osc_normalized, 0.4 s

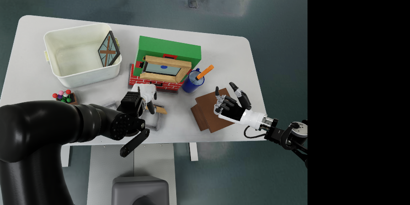R 448 -184 224, 95 26 19, 9 35 -93, 48, tips -67 114 177, -73 181 192, -67 123 143, -86 121 132, -107 126 124. L 415 30 91, -13 -65 -75, 99 -4 -14, 31, tips 31 112 191, 33 179 200, 40 128 150, 61 130 141, 82 136 135. Camera 195 170 748, 31 -19 -93, 0 -98 20

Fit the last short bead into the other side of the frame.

[0.000, 0.000, 0.000, 0.000, 0.000, 0.000, -0.15, 0.000, 0.000, 0.000, 0.000, 0.000, 0.000, 0.000, 0.000, 0.000, 0.000, 0.000, 0.000, 0.000, 0.000, 0.000, -0.004, 0.048, -0.034, 0.223, -0.213, -0.245, 0.19, 0.000, 0.000, 0.000, 0.000, 0.006, 0.000, 0.000, 0.000, 0.000, 0.000, 0.000, 0.000, 0.000, 0.000, 0.000]
